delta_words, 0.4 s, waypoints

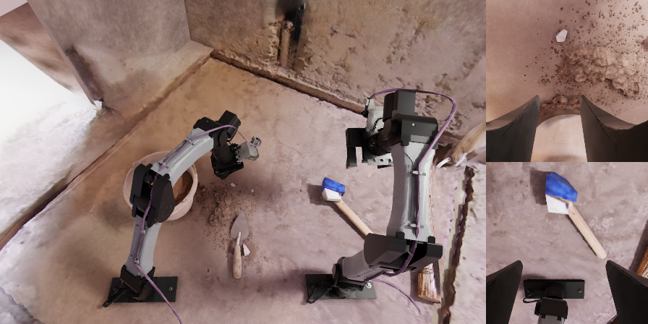R 339 662 438, -1 90 44, 100 0 1, 87. L -75 852 530, 26 96 6, 20 0 -98, 41. Camera 965, 0 83 56, 100 1 0

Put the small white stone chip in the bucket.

L right 33 down 43 away 8 cw 11 tipright 2 close 1
